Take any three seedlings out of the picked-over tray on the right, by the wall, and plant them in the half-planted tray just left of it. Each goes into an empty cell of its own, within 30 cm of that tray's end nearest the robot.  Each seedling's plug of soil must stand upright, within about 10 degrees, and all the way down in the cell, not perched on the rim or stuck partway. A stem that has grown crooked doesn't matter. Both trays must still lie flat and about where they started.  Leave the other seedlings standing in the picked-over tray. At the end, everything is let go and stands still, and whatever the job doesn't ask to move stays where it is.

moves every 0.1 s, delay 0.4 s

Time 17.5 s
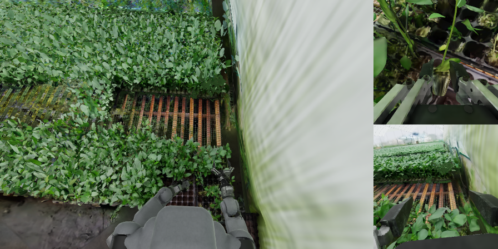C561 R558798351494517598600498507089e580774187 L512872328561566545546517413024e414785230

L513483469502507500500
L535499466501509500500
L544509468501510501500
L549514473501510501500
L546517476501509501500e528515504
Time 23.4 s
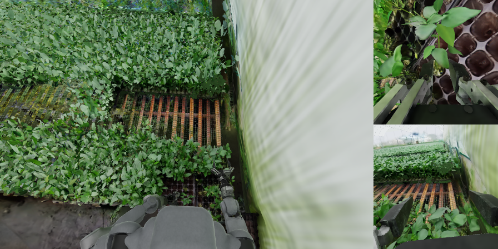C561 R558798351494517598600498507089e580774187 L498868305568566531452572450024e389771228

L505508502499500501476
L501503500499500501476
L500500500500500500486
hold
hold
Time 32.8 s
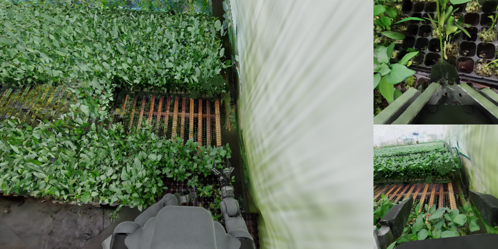C561 R558798351494517598600498507089e580774187 L522862307562572533521525405003e410784226

L500499502
L500499502
L500499502
L500499502
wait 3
L501506501
L501513501
L499520499
L499522499
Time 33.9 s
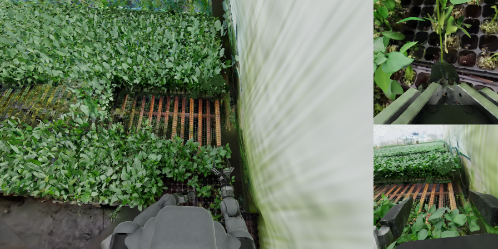C561 R558798351494517598600498507089e580774187 L520865307561572533520526406003e410783226

L499521499
L498518499
L498514498
L499510498
L500506498500500501522
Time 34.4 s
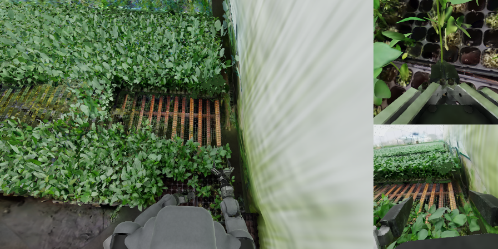C561 R558798351494517598600498507089e580774187 L521872308562571533521526406003e412784226

L500503498500501501522
L500502498499501500517
L500501499499500500505
L499501499
hold
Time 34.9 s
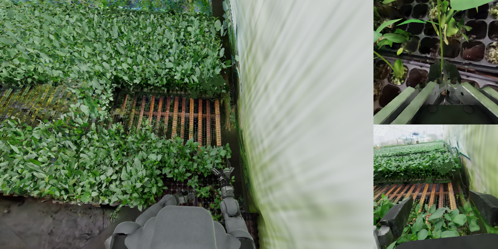C561 R558798351494517598600498507089e580774187 L520876309561572533521526406012e413785227

hold
L491490495
L482480491
L487477486499503500500
L499476483497506499500
L519483481494511497500
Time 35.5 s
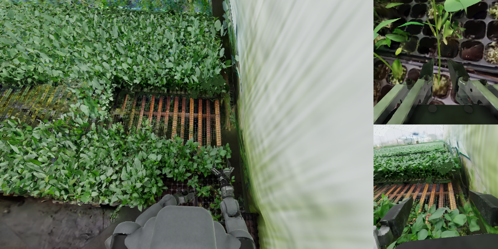C561 R558798351494517598600498507089e580774187 L520876308561572533520525405023e413785227

L533490479492515496500
L540493480492515496500
L539496479492514497500e524512523
L541499478492515496500
L541501479492516496500
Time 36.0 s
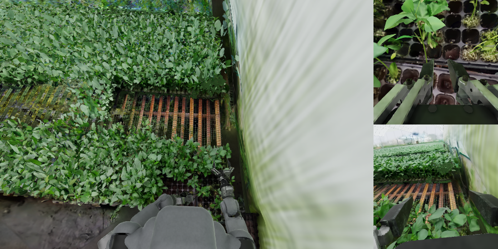C561 R558798351494517598600498507089e580774187 L520867299566572520509518402023e407782228

L530506486494512498500
L521509492496507499500
L509509495497503501500
L502504498
hold
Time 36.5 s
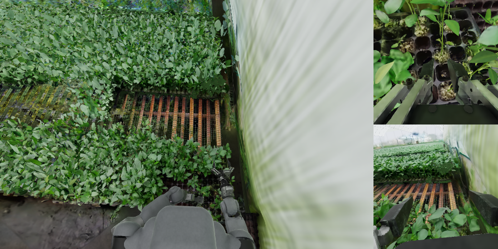C561 R558798351494517598600498507089e580774187 L542865288573568490483505402023e418788241

hold
hold
L508509497
L516518494
L518519493
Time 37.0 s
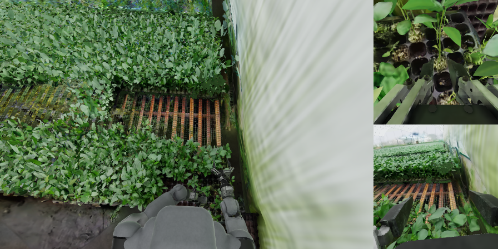C561 R558798351494517598600498507089e580774187 L546867287573567485479502402023e424789245

L514518495
L512515497e510500511
L512513496e508500513
L506508498500501500477
L502503499500501499477
L500501501500500500486
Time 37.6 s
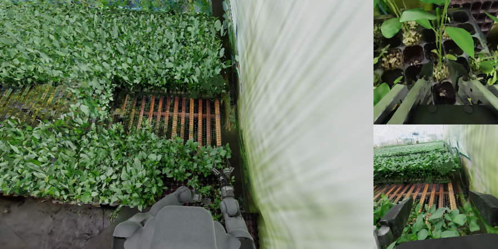C561 R558798351494517598600498507089e580774187 L553874285573567485479501402023e430790246

hold
hold
hold
L499496499
L499492499
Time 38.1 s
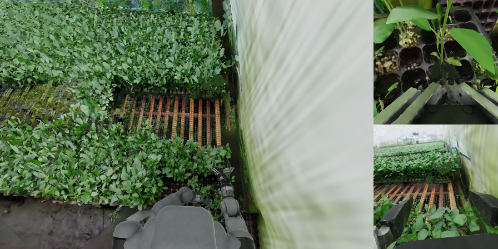C561 R558798351494517598600498507089e580774187 L555877284573567485478501402003e432790249

L499485499
L499479499
L499473500e485496505
L500469500e485496507
L500470501
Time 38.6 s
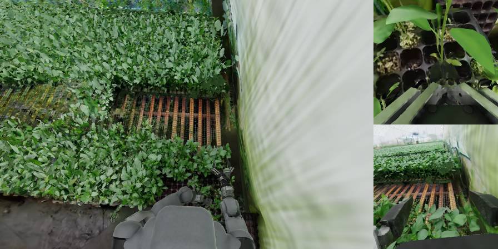C561 R558798351494517598600498507089e580774187 L555875284572567485478501402003e431790249

L501471500
L486483500501501500498
L471494502501501501498
L458500502501500503498
L454498502501500503498
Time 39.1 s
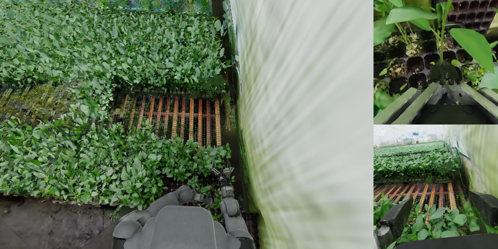C561 R558798351494517598600498507089e580774187 L554862284572567484478501402003e424788250

L452497501501501502498
L452498502501501502498
L455500502501501503498
L458502502501501503498
L474508501
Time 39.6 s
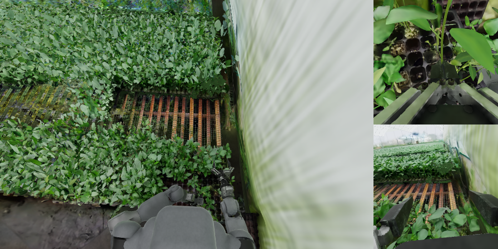C561 R558798351494517598600498507089e580774187 L535860284569570484477501403003e410784248

L488514501
L497509500
L498504500
hold
hold
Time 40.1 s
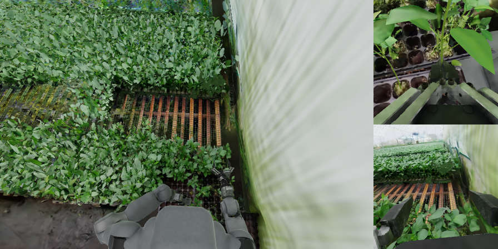C561 R558798351494517598600498507089e580774187 L516862284566573484475501403003e397777246

L501507500
L501514500
L500520500
L499522501
L499519502
L498517502
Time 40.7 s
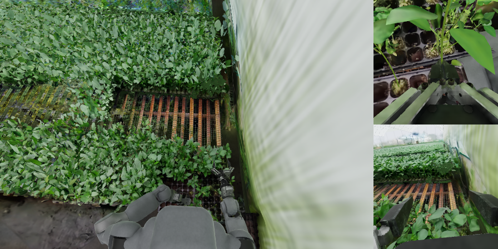C561 R558798351494517598600498507089e580774187 L515865284566573484475501403003e398778245

L499512501
L499509501
L500505500501500500522
L500502500501500500522
L500501499500500500517
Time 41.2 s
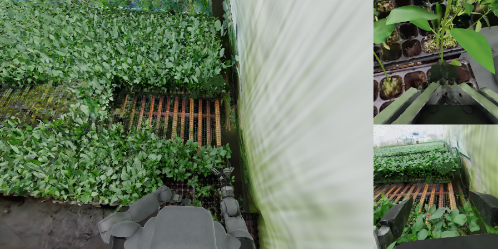C561 R558798351494517598600498507089e580774187 L515874284566573484476501403003e402780246

L500500499500500500506
L500500500
L500500500
hold
L490490503
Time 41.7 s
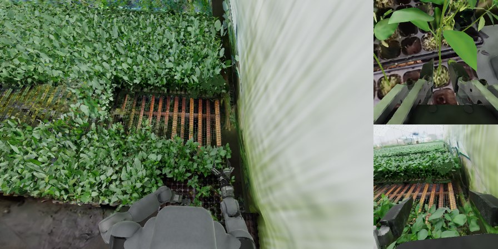C561 R558798351494517598600498507089e580774187 L515876285566573485476502403023e402780246

L480479505
L472466510
L471456510
L476449509501500499519
L482446507501500499519e476480492
L490456504501501499520e485487493
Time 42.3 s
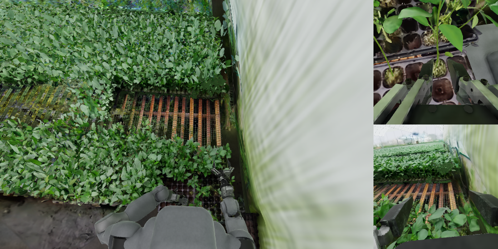C561 R558798351494517598600498507089e580774187 L509871285566574484476501403024e397777245

L494468504501500499511
L497484502500500500506
L499495501
hold
hold
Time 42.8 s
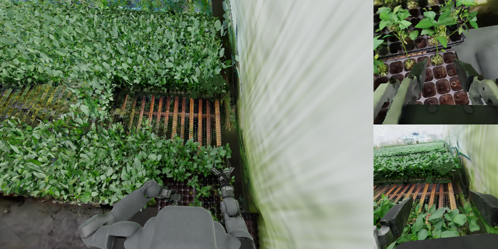C561 R558798351494517598600498507089e580774187 L498849288566574485475502403046e385767243

hold
hold
hold
hold
hold
